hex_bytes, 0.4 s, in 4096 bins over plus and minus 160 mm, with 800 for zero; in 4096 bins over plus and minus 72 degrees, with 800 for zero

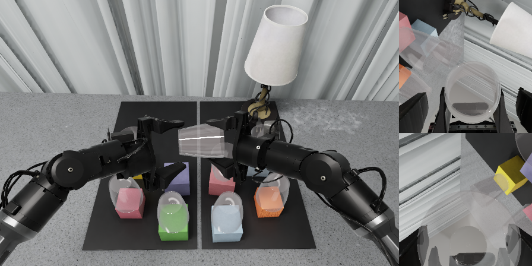R 30 434 334, -74 38 56, 3 84 -54, 74. L -44 426 315, 74 34 58, -3 -84 54, 89. Camera 699, 0 77 63, 100 0 0

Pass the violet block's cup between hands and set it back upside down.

80080080080080080051280D7F38A88057FE809422
